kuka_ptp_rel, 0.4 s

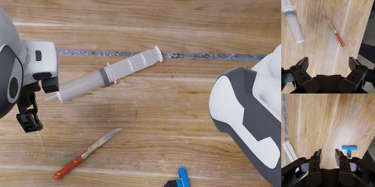R joints 11 -12 -9 -143 16 140 22, 483 -205 239, 15 21 -97, -96 -21 -20, 29. L joints -1 -9 -2 -138 -6 130 34, 476 211 239, 2 -7 -100, -98 -20 -1, 85. Camera 83 -23 1047, 47 2 -88, 3 -100 0

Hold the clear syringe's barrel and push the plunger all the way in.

R: PTP_REL {A1 2.37, A2 10.20, A3 -1.58, A4 6.90, A5 11.76, A6 3.54, A7 -13.63}
R: GRIP(15.2)
L: PTP_REL {A1 -0.19, A2 9.35, A3 -0.30, A4 7.21, A5 -1.71, A6 2.87, A7 -3.03}
